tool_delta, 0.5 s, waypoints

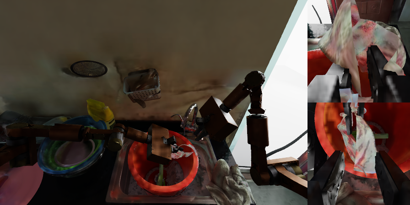R 176 453 405, -47 88 -1, 0 1 100, 22. L 115 539 396, 89 46 0, 0 0 -100, 9. Base. Camera 757, 0 58 81, 100 0 0

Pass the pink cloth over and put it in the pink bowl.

R437515459490490521499 L485465405502491468491 B500500499
